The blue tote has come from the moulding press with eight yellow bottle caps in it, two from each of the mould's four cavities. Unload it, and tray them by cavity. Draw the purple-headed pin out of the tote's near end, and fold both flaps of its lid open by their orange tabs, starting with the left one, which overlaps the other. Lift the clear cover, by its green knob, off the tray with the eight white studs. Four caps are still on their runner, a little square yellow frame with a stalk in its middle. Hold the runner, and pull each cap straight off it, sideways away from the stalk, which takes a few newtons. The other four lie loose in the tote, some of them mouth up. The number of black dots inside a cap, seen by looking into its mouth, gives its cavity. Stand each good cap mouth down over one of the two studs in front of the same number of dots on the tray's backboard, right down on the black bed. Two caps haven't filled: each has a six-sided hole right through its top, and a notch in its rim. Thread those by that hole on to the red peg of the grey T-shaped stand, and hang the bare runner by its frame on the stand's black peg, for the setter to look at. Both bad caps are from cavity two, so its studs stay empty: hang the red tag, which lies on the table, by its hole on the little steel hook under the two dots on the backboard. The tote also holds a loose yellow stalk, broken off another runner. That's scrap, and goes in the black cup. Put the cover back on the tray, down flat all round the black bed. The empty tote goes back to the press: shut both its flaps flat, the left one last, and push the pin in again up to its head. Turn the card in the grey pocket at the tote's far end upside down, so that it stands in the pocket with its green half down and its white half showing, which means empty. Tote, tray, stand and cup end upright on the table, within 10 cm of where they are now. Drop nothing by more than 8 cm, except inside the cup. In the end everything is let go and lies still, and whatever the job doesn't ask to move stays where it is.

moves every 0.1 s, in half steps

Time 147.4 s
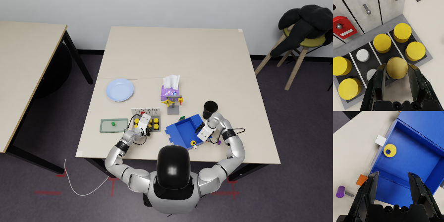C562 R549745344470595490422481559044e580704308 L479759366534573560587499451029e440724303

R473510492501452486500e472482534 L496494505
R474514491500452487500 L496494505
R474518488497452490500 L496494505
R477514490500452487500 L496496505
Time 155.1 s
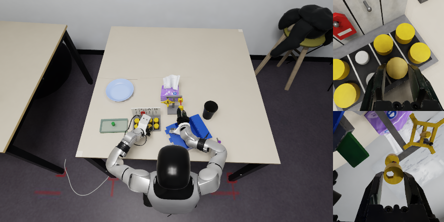C562 R525735383491519598422438505029e565720314 L479762368535570563588499452029e441726303

R498484503 L500504497
R498484503 L500504497
R496484502506500502490 L500504497
R496486502 L498504499
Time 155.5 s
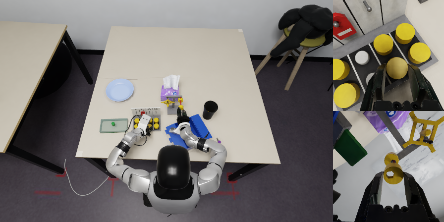C562 R526734384491518598422437504029e565720314 L479762368535570563588499452029e441726303

R497490500 L500504497
R500494500 L500504497
L500504497
L500504497
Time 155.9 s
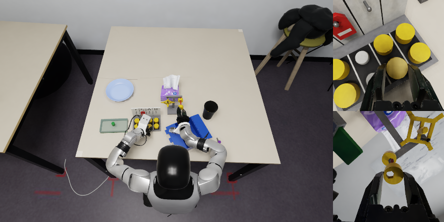C562 R525733384491516598422437503029e565720315 L479762368535570563588499452029e441726303

L500504497
L500504497
R497496510500504500490 L500504497496500502514
R491492518499508502490 L500504497496500502511
R495496516497508500490 L500504497499500502508
R501504508 L500488507
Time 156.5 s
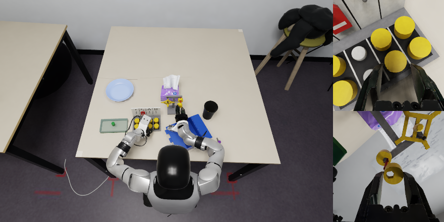C562 R524731386493515599423437505029e562720316 L479764366534572560588498452039e441726303

R505508504 L500488507
R502508501 L499490504
R502508501 L485466496503498500500
R500508500 L476442489503496500500
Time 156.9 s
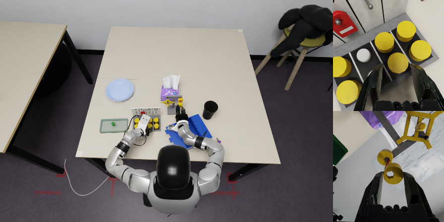C562 R524731386494515599423437505029e562720316 L477761367533571562588500453039e440725302

R500508500 L479448484
R500506500 L463472486501490498500
R500504500 L442490491502482497500
R500504500 L430492496507478498500
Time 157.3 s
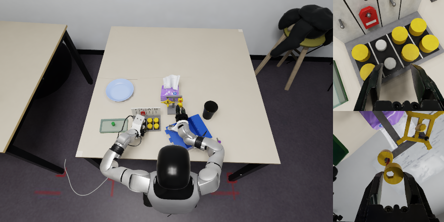C562 R524731386494516599422437505029e562720316 L469756364528570565591500460039e436721298

L428484502511478496500
L425484503511478496500
L425486503511478496500
L424486504511478496500
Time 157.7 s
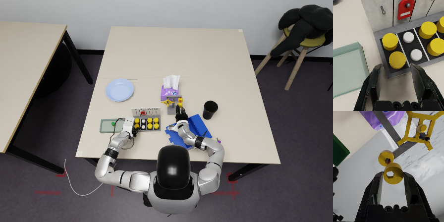C562 R524732386494516598423437506029e562720316 L456756364520567571596501472039e433718291

L419486504511476496500
L419486504511476499500
L419486504511476499500
L418486502511476499500
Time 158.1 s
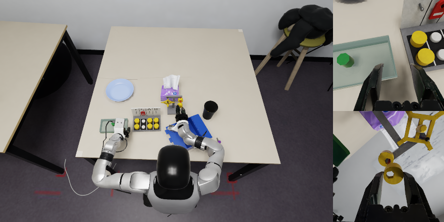C562 R524732386494516598423437506029e562720316 L443755363511563577599500485039e431717286

L420488502508478499500
L444488505507484500500
L453492502504488501500e500506493
L456496499503488500500
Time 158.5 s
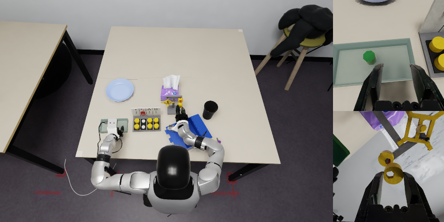C562 R524732386494516598423437506029e562720316 L434753364505559580600499494039e431716284

L454500495502488501500
L459500494502488501500
L468502496502490501500
L471500498503492500500
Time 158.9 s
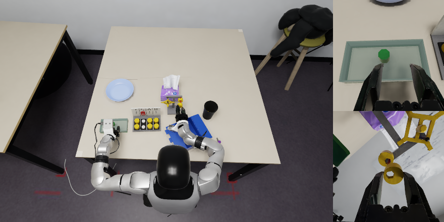C562 R524732386494516598423437506029e562720316 L428753363501558581600499500039e431717283

L474502498502494501500
L474502495500494500500
L475502496500494500500
L478502496500494500500
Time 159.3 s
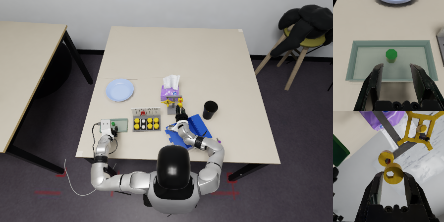C562 R524732386494516598423437506029e562720316 L425753363499558582600499502039e431717283

L482502497
L490502497
L491504496
L494504495
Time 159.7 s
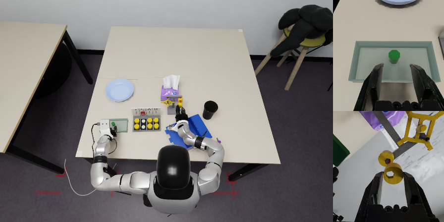C562 R524732386494516598423437506029e562720316 L424752363498557582600499503039e431717283

L494504495
L494502498
L496502499
hold
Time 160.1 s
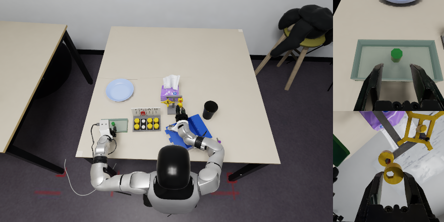C562 R524732386494516598423437506029e562720316 L423753363497558582600499504039e431717283

hold
hold
R502504501 L501516518
R506508502 L502532537
R506508502 L500542543
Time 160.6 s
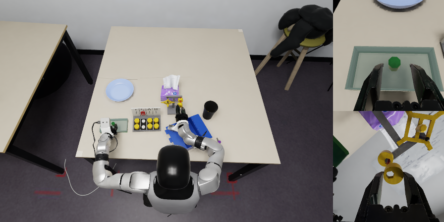C562 R524732386494516599423437505029e562720316 L424754368498555583600498504039e432720287

R504508501 L496548535495500504500
R504506501 L493536515494500505500
R503506500 L496522502495500504500
R502506504 L498508496496502502461
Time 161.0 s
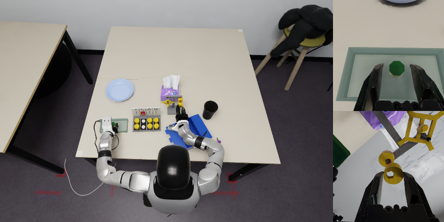C562 R524732387494516599423437505029e562720316 L424759371497557582600499504032e434723292

R503506510 L500502500499502502461
R502504517 L500502500499502502476
R502500524 L502502501499500502481
R501498528 L503502500499500502481
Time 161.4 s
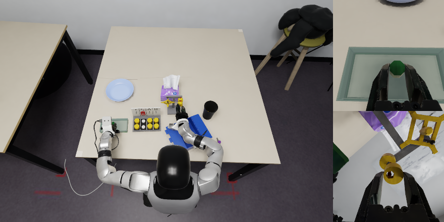C562 R524733390494516598423437506029e561720317 L424759371498557582600499504020e434722292

R502498530 L501500498500500500481
R503500520 L503476500
R503498510 L501452498
R502498504 L502426501
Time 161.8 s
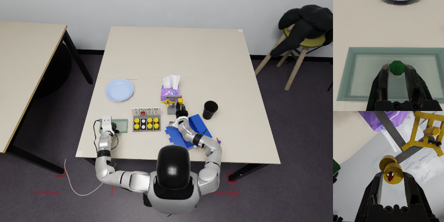C562 R525733392494517598423437506029e559719317 L424756370497560580600501503020e433720291

R499496502 L505404506
R499496502 L508424506
R499496502 L536450495
L561472483
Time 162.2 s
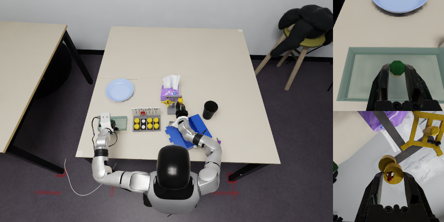C562 R525733393494517598423437506029e559719318 L426748368496560580600501504020e432716290

L573472480507502498490
L576470483508502499490
L579472485510500497490
L577482481508500496490
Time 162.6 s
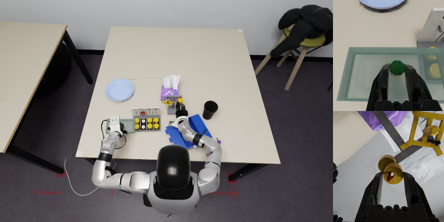C562 R525733393494517598423437506029e559719318 L439747364497560580600501503020e431718286

L580480491508500496490
L580482498507500498490
L579488502
L580496508e527538543
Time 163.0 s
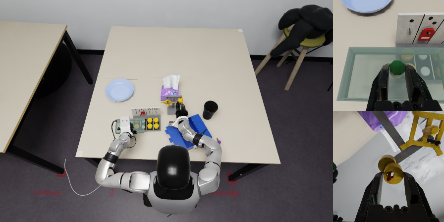C562 R525733393494517598423437506029e559719318 L453744364497557582600500503020e434722289

L579498515e534542554
L578500517
L566504515
L558504517
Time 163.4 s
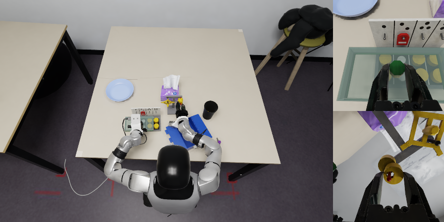C562 R525733393494517598423437506029e559719318 L466744367498557582600500502020e440728298

L549504518
L539504515
L533500513
L520504513
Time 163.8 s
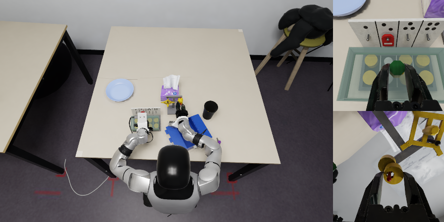C562 R525733393494517598423437506029e559719318 L473746369498558581600500502020e444730302

L510508513
L505508514
L507506513
L506508512
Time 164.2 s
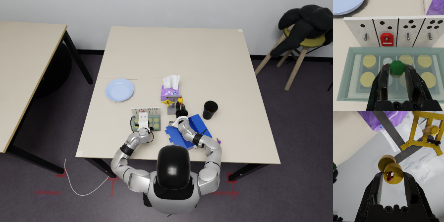C562 R525733393494517598423437506029e559719318 L473748371497558581600501503020e445731303

L507508513
L507502510
L507498508
L506492505
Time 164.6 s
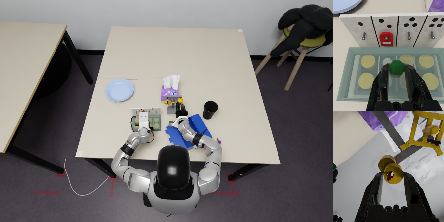C562 R525733393494517598423437506029e559719318 L473750371497559581600502503020e446732303

L506492505
L508492503
L508492503
L505492504
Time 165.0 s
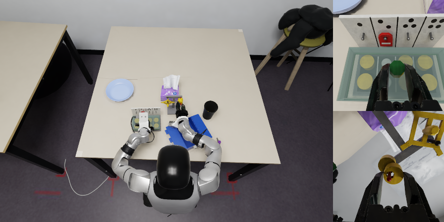C562 R525733393494517598423437506029e559719318 L473750372497558581600501503020e446732303

L503494502
L503494502
L502496501
hold
